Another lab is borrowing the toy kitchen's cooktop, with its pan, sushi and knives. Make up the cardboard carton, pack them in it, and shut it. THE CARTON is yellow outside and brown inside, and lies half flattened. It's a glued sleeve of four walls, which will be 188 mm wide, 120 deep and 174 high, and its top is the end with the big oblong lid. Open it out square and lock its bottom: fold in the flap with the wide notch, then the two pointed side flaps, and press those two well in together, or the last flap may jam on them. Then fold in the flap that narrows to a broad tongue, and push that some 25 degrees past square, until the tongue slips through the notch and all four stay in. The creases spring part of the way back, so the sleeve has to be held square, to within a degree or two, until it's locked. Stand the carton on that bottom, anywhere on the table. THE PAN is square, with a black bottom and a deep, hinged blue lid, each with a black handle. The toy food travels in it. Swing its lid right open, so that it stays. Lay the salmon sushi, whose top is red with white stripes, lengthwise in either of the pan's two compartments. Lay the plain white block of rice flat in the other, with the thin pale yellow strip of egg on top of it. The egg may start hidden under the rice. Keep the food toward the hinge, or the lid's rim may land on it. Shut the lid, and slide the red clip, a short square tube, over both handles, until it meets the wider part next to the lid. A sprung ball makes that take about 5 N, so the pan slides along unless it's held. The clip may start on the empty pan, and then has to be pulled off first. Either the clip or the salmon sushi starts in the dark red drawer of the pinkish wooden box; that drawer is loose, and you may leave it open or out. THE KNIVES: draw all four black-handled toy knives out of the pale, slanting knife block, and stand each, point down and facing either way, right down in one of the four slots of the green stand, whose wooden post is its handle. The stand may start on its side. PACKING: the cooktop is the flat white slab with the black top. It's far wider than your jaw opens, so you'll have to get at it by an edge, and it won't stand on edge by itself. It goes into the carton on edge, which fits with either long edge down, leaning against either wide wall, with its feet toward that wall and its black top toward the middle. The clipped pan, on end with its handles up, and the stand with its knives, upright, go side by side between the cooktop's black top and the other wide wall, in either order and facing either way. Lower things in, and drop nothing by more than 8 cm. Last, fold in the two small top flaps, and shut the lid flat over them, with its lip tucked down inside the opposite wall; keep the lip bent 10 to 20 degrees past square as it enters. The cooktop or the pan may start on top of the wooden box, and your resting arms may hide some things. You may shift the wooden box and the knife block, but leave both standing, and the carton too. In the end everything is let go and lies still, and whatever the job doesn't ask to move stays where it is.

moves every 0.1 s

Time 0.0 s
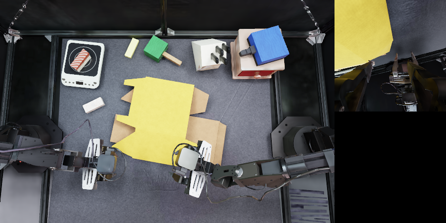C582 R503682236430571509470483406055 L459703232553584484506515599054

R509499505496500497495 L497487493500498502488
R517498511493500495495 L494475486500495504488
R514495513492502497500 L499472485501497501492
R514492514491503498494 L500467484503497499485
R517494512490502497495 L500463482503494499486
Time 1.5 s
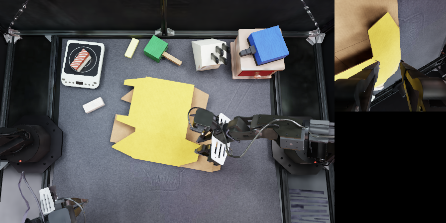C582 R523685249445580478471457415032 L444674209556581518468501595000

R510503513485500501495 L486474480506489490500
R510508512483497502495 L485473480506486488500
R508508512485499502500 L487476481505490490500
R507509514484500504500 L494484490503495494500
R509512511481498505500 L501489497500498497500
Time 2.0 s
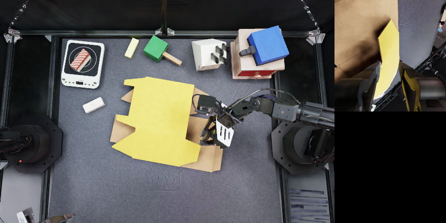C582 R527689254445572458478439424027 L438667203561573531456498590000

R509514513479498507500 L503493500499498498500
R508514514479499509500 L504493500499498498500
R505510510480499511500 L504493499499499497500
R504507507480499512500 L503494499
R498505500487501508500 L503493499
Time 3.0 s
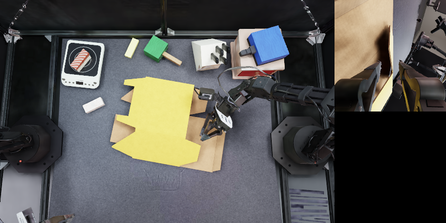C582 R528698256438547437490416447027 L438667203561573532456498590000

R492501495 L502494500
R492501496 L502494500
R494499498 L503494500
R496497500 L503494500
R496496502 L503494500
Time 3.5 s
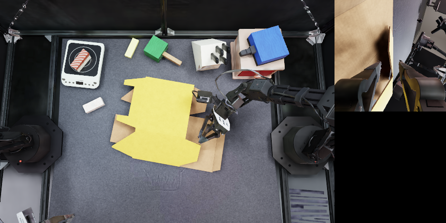C582 R527699254439547437490416447027 L438667203561573532456498590000

R496496502 L503493500
R497497501 L503495500
R497497501 L503494500
R498497500 L502494500
R497496501 L503494500
R497497500 L503493500
R497497501 L502494500
R497497501 L502494499
R498497500 L503494500
R497497501 L503494499
R498497501 L503494500
R498497501 L503494500
R498497501 L503495499
R498497500 L502495500
R498497501 L503494500
R498497501 L503493500
R498498501 L503494500
R497497501 L503494500
R498497501 L502494500
R498497500 L503494501
R497497501 L503495500
R498497501 L502494500
R492501496 L503494499
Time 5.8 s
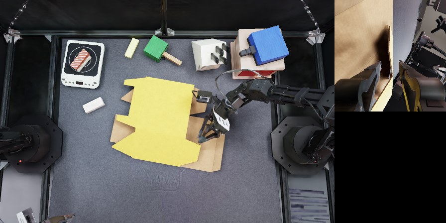C582 R527699254438547437490416447027 L438667203561573532456498590000

R486503491501500503500 L502494500
R481505487501500503500 L503494500
R481506487 L503494500
R480506487500500503500 L503494500
R479505488501500503500 L503494500
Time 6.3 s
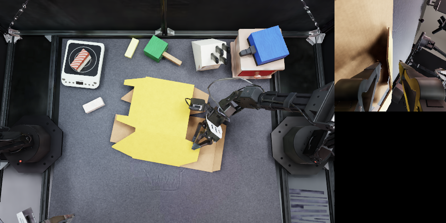C582 R521703248438547437491416446027 L438667203561573532456498590000

R485502493 L503494500
R490498498 L503494500
R494496501500500503473 L503494499
R496496502500500503473 L503494500
R496496502500500502486 L503494500
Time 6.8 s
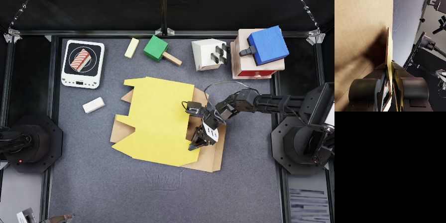C582 R519704246437546437492416446003 L438667203561573532456498590000

R496496504 L503494501
R497496502 L503494501
R497496502 L503493500
R496495502 L503494500
R496496502 L503494500
R494494495500494502498 L503494499
R493493487500489502498 L503493499
R492492482500484502498 L502494500
R491492479500482502498 L502494500
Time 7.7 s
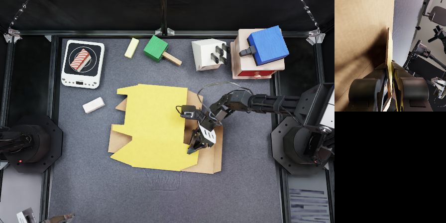C582 R517704242446546430499416445003 L438667203561573532456498590000

R491494480500482502498 L503494500
R491494481500483502498 L503494499
R490494482500483502498 L503494500
R489494483500482502498 L503494500
R488493484500482502498 L502494499
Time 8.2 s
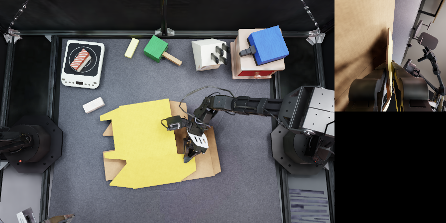C582 R514703234465546418513416447003 L438667203561573532456498590000

R487493484500483502498 L503493500
R487493485500484502498 L502494500
R488493487500486502498 L503494499
R489493490500488502498 L503493500
R492493494500493502498 L502494500
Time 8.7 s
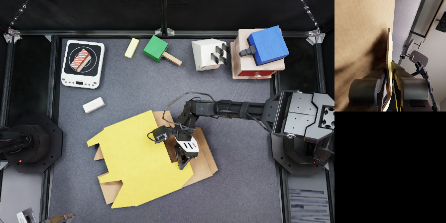C582 R511703228483547413523416450003 L438667203561573532456498590000

R491492495500494503498 L502494500
R491492496500494502498 L502494500
R490492493500493502498 L502494500
R491492492500492502498 L503494500
R492492493500493502498 L503494500
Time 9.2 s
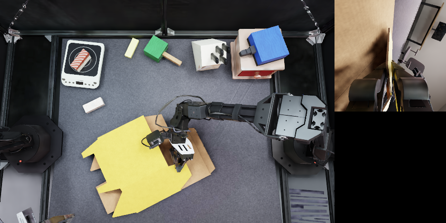C582 R509703226491547412528417452003 L438667203561573532456498590000

R494493496500495502498 L502494499
R494492497499498503498 L502494499
R496492499 L503494500
R496492499 L503494500
R495492500 L503494500
R495492498 L502494500
R495492499 L503494499
R496492498 L503494499
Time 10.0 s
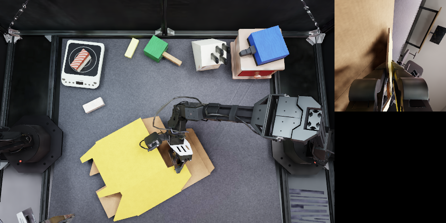C582 R508704225494547412529416453003 L438666203561573532456498590000

R495492500 L502495500
R495491499 L502495500
R496492499 L502496500
R496493499 L502496500
R496492500 L502496499
R496492500 L502495500
R495492500 L502495500
R496493500 L502495500
R496493499 L502496500
R496492500 L502496499
R497494500 L502495499
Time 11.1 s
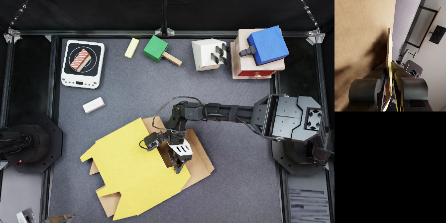C582 R508703225494546412529416454003 L438666203561572532456498590000

R498495500 L502496500
R497494500 L502495500
R497495500 L502496500
R498494500 L502496499
R498494500 L502496500
R497494500 L502496500
R498495500500500501522 L502496500
R497494500500500502522 L502495500
R498495499500500501516 L501496500
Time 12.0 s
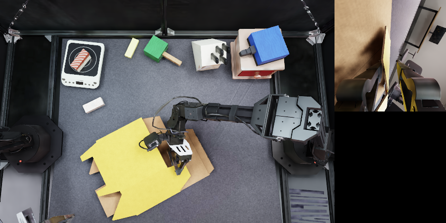C582 R508703225493546412530416454022 L438666203561572532456498590000

R498495500 L501496499
R498495501 L502496500
R497494500 L502495499
R498494500 L502496501
R499488513 L502495500
R500481526 L502495500
R501472536 L502496500
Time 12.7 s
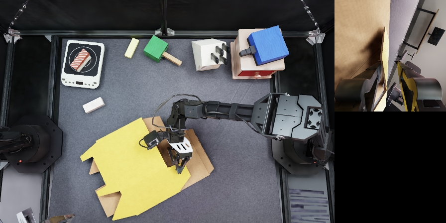C582 R509701228495546411530416455023 L438666203561572532456498590000

R500464544 L502496500
R497459548501502502500 L502496500
R494458550501502502500 L502495500
R491466551501503502500 L502496500
R488476548501503502500 L502496500
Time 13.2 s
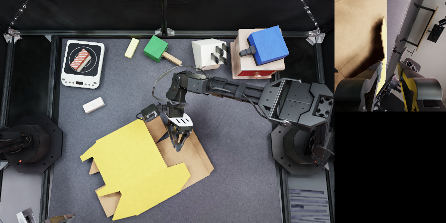C582 R506688248493546411530416454023 L438666203561572532456498590000

R488484543501504502500 L502495500
R487492542500504500500 L502495499
R487495543500504500500 L502495500
R487496543500504501500 L501496499
R486497544501505501500 L502495500
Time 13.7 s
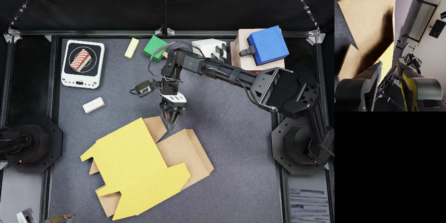C582 R501685264489546412529417453023 L438666203561572532456498590000

R485498543501505501500 L502496500
R485500541501505501500 L502495499
R482505536500505502500 L502496499
R481508530499505502500 L502496500
R482509525499504502500 L502496499
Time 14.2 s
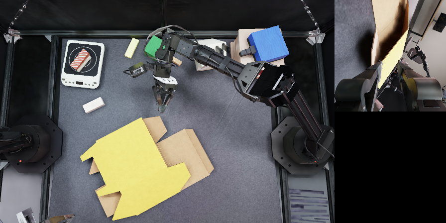C582 R493689278484545412527417452023 L438666203561572532456498590000

R486506519499503501500 L502496499
R491505511499503502500 L502496499
R494504504 L502496500
R496504501 L501496499
R497503499 L501496500
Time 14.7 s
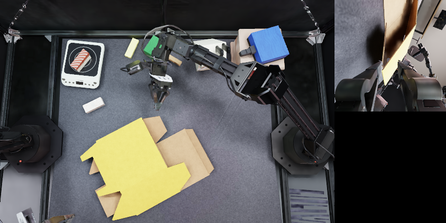C582 R490693280481545412527417452023 L438666203561572532455498590000

R497503497 L501496499
R498505496 L501497500
R498505495 L502496500
R498505495 L501496499
R499502497 L501497500
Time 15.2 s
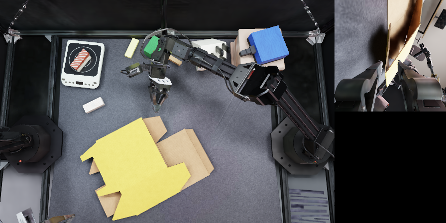C582 R489696279481545413527417452023 L438666203561572532455499589000

L501497500
R500498500 L502496500
R501497500 L501497500
R500497501 L501497500
R500496501 L501496499
R500496500 L501497500
R500497500 L501497500
R500497501 L501496500
R500497501 L501497500
R500496501 L501497500
R500497501 L501497500
R500496501 L502496500
R500497500 L502496500
R500496501 L502496499
R500497501 L501497500
R500496501 L501497500
R500496500 L501497499
R500497500 L501497500
R500496501 L501497500
R500497502 L501497500
R499496500 L501497500
R500496501 L501498501
R500496501 L501497500
R500496501 L501497500
R498501494499501500505 L501497499
R497506490499501500505 L501497500
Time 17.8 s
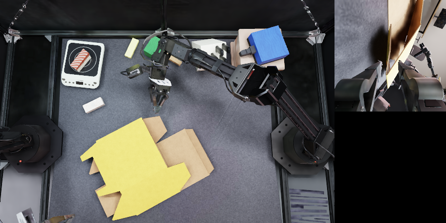C582 R489697278481544412526416452026 L438666203561572532455499589000

R495506484 L501497500
R495507480 L501497500
R495507481 L501497500
R495503480 L501497501
R495502482 L501496499
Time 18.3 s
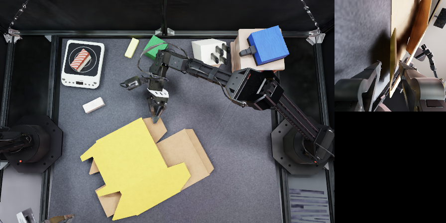C582 R487704269481543412525415453027 L438666203561572532455499589000

R494501482 L502497500
R496496488 L501497500
R496491495 L501497500
R497489500500501502473 L501497499
R498488502500501502473 L501497500
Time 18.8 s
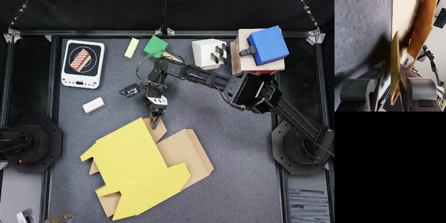C582 R486706265482543411525415454009 L438666203561572532455499589000

R498488503500500502485 L501497500
R498488504 L501496500
R499488503 L501497500
R497489504 L501497500
R497489504502501502498 L502496500
R497490504 L501497500
R498486502507501505498 L501497500
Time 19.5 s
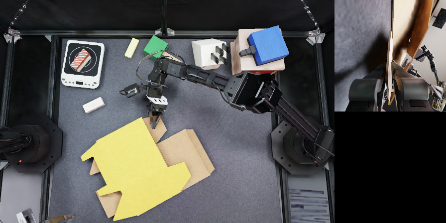C582 R487706265482543411525415454003 L438666203561572532455499589000

R500482500514501508498 L501497500
R501480497518500511498 L501497500
R500479495519500512498 L501497500
R501483496519501511498 L501497500
R501485496519501511498 L501497500
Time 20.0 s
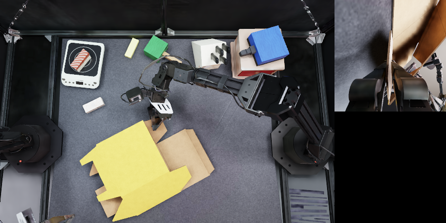C582 R488702263475560424535432435003 L438666203561572532455499589000

R502485496519500511498 L501497499
R503485494519500510498 L501497500
R503485493519500511498 L501497499
R504486493519500511498 L501498500
R505488492519501510498 L501498500
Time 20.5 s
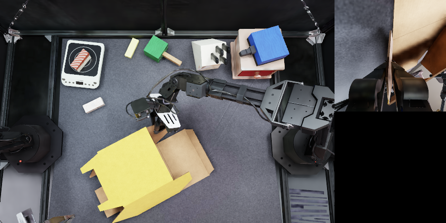C582 R489699259465574442543457420003 L438666203562572532455499589000

R505489491519500510498
R505490491519500510498
R505490491519500510498 L500498500
R503491494512500507522
R501493497506500504522
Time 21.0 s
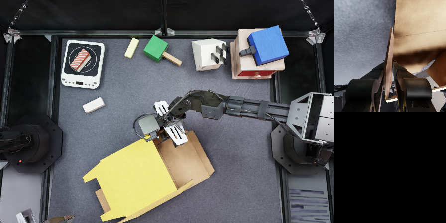C582 R491697255456580459547482414014 L438665203562572532455499589000

R501497502502501502516
R501495503 L501498500
R501495503
R500495502
R500495503
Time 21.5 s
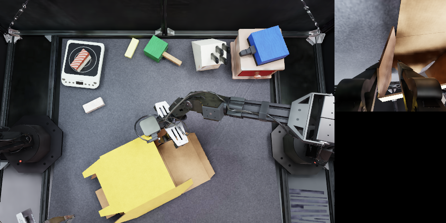C582 R491698255456580460547483413023 L438665202562572532455499589000

R496496501494502504500
R494499502488504507500
R492502504483507508500
R493507507481508507500
R491509504482508507500
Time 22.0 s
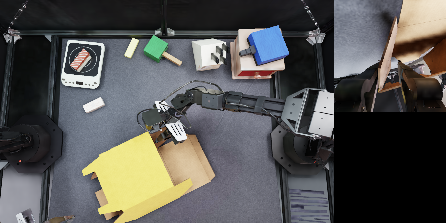C582 R487697255445566448547473416023 L439665202562572532455499589000

R492510502484507505500
R494507501488505504500
R496507499493503501500
R497507499496502500500
R497506498497502500500
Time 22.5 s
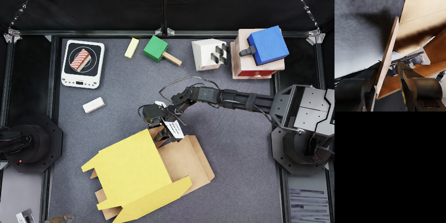C582 R485700254440556443544464418023 L439665202562572532455499589000

R496506498
R496505497
R497504497
R497500499
R498499499
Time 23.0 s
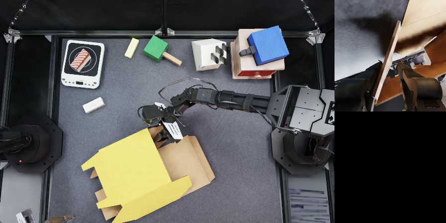C582 R484701253439556443543463418023 L439665202562572531455500589000

R497498500
R498499501
hold
R498498500
R498498499
hold
R498499500
R498498500
R498499500
R497498500
R498499499
R498498500
R498499501
R498498499
R498499499
R498498500
R498498499
R498498499
hold
R498499499
R498498500
R497498501
R498499500495500498500
R498501498491500496500
R498500500493501497477
R498499502496501499477
R498498505499501500489
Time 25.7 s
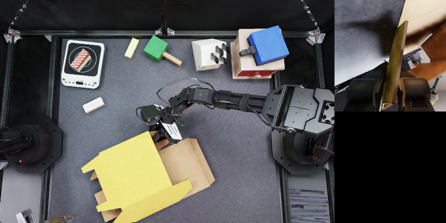C582 R484702251442552438543455422006 L439665202562572531455500589000

R498499506
R499500506
R498500505
R499499506
R498499506
R500499504506501503496
R501499502513501506496
R501498502518502509496
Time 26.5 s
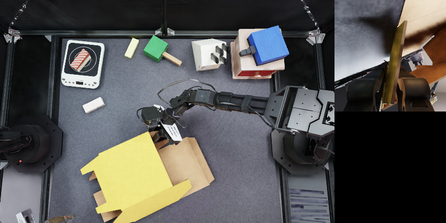C582 R483701251439554442544463418006 L439665202562572531455500589000

R504500498519501508496
R504500499519501508496
R506503499519501507496
R505503499520501508496
R507505499519502507496
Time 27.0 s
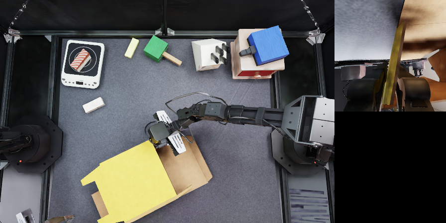C582 R484699248430557458548494412005 L439665202562572531455500589000

R507506499519502507496
R507507501518502506496
R506508504518503506496
R505508506517503506496
R505508507510503503496
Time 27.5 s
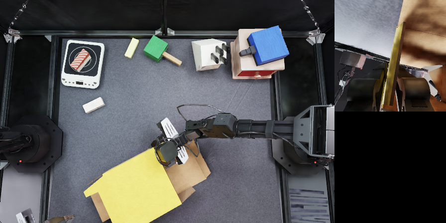C582 R484698245421556473547525415005 L439665202562572531455500589000

R505507509504504499496
R505508508495503495496
R505508508490502492496
R504508510487500491497
R503509510487500491500
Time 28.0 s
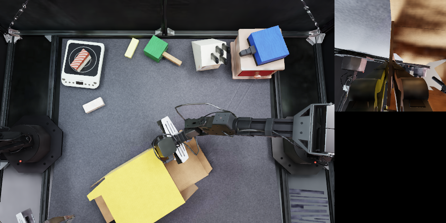C582 R484698246424557468546511412003 L439665202562572531455500589000

R503508510493500493500
R504509507498500495500
R503509505
R502508505
R503509505
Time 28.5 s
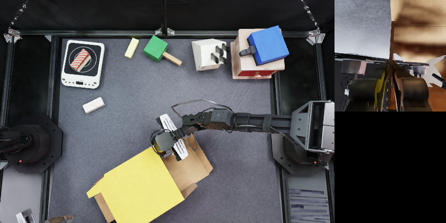C582 R484698247426558465546506412003 L439665202562572531455500589000

R503509506
R503508505
R503509505
R504509506
R502508505
R503509505
R502508505
R503510505
R503509506
R502507506
R504509505
R502508506
R503509505
R503509507
R503509505
R503509505
R501507504 L508504513500498498500
R500505503 L515508524501497495500
R499504501 L523510536502495493500
R499504501 L516507527502496495500
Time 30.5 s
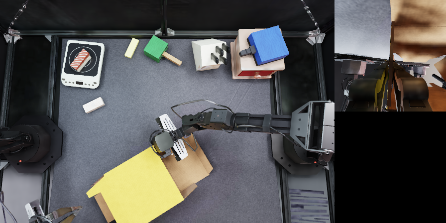C582 R484698247427559466546506412003 L443667209564568534453501588000

R500505501 L513516523502496496500
R500506501 L512526522502497496500
R500505502 L511524519502498497500
R500504503 L505530513502498499500
R500504502 L499536505
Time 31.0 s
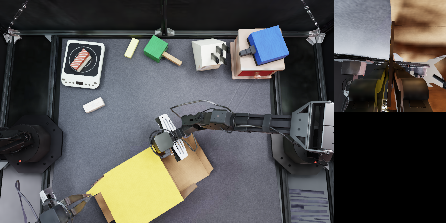C582 R484698247427559466546506412003 L447677215566565537449503586000

R500504501 L497528502
R500505502 L501529505
R500504502 L506534507
R500505502 L515537512
R501504502 L522535519
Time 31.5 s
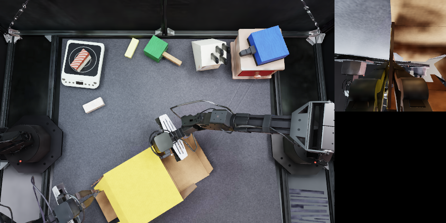C582 R484699247427559466546506412003 L450690216567565536450504586000

R500504503 L523523522
R500503501 L522511521
R500504502 L503494511
R500504502 L487482502
R500504503 L480477496
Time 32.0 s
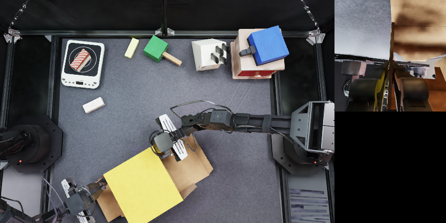C582 R484699247427559466546506412003 L453691220566565538449502586000

R500504501 L472484501
R500504502 L467490511
R500504502 L474495513
R501505502 L478507520
R500503503 L478517528
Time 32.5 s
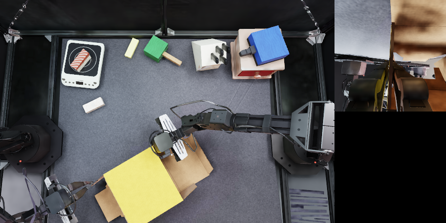C582 R484699247427559466546506412003 L442688223566565537449503586000

R500504503 L482515524
R500504502 L492523516
R500504501 L501534511
R501504502 L502528509
R500504502 L505523500503500501500
